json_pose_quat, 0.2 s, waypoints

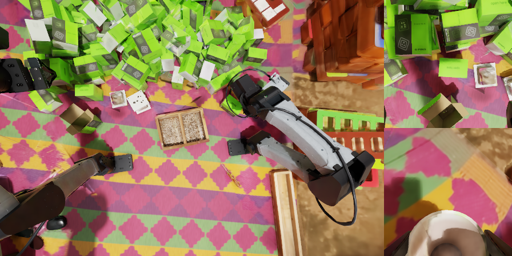R 190 -359 116, 32 -67 -67, -79 -58 20, 56. L 273 357 292, 43 0 -90, 1 -100 0, 98. Camera 52 -1 720, 8 -8 -99, -13 -99 7
{"right": {"position": [0.190, -0.359, 0.116], "rotation": [0.260, 0.834, -0.376, 0.309], "gripper": 0.056}, "left": {"position": [0.273, 0.357, 0.292], "rotation": [0.000, 0.976, 0.003, 0.219], "gripper": 0.098}}

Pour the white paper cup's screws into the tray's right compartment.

{"right": {"position": [0.228, -0.383, 0.140], "rotation": [0.244, 0.773, -0.413, 0.415], "gripper": 0.054}}
